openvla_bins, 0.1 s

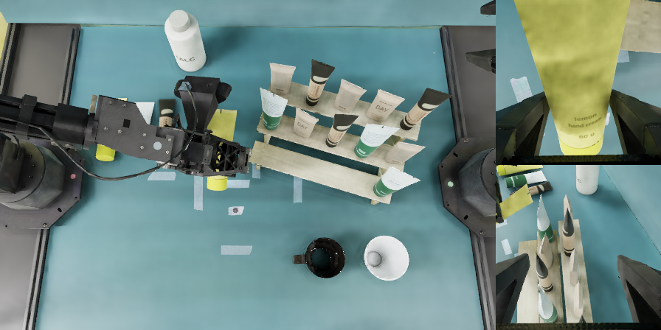R 268 -149 423, -78 -19 60, 41 -88 24, 62. L -55 -10 702, 23 6 97, 96 12 -24, 42. Camera 778, -3 -27 -96

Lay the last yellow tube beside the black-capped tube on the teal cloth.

128 128 128 128 128 128 255 121 125 132 118 126 128 124
